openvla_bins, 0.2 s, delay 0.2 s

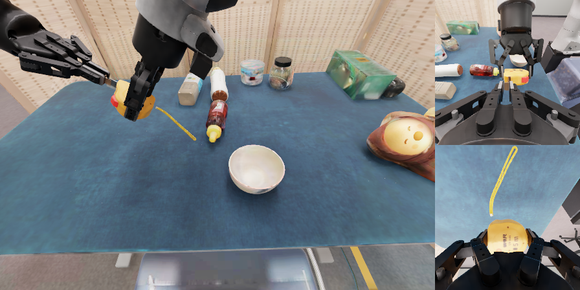R -157 -83 342, -55 59 59, 1 71 -70, 64. L -235 -138 333, 84 43 33, -7 69 -72, 11. Camera 357, -3 -70 -72

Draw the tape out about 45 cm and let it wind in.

128 128 128 128 128 128 72 132 130 130 128 128 128 0
